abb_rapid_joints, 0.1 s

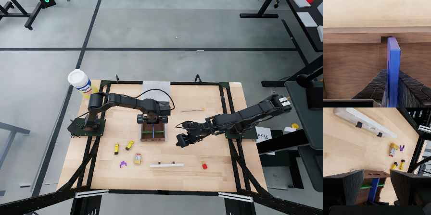R joints 17 83 56 -20 -4 84, -124 -83 169, -27 64 -72, -29 65 70, 42. L joints 6 118 87 -58 1 -87, 29 74 46, -3 -1 -100, 4 -100 1, 6. Camera -243 14 920, 40 1 -92, 2 -100 0
T_ROB_R: MoveAbsJ [16.7,82.7,56.2,-19.6,-4.1,83.8], vmax, fine, tool0;
T_ROB_R: g_MoveTo 41.8;
T_ROB_L: MoveAbsJ [6.4,118.5,87.0,-57.8,1.1,-86.9], vmax, fine, tool0;
T_ROB_L: g_MoveTo 6.0;

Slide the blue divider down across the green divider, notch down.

T_ROB_R: g_MoveTo 42.4;
T_ROB_L: MoveAbsJ [7.8,118.2,87.5,-59.3,3.9,-85.7], vmax, fine, tool0;
T_ROB_L: g_MoveTo 0.0;
